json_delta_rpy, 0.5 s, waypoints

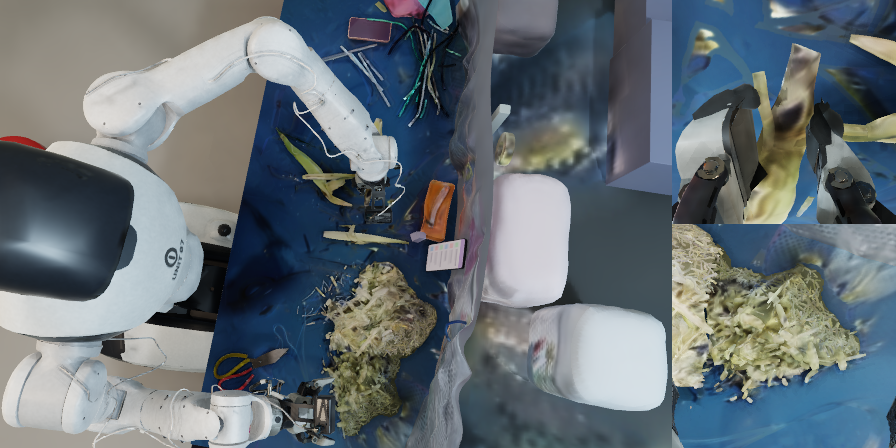R 455 -244 221, 82 12 -57, 14 -99 -1, 120. L 465 306 90, 6 -6 -100, -98 -19 -5, 24. Camera 428 -72 1315, -3 22 -98, 99 16 0

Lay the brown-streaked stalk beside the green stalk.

{"left": {"position": {"x": -35.9, "y": 25.8, "z": -42.9}, "rotation": {"roll": -2.6, "pitch": 2.4, "yaw": 10.8}, "grip": 0.00}}
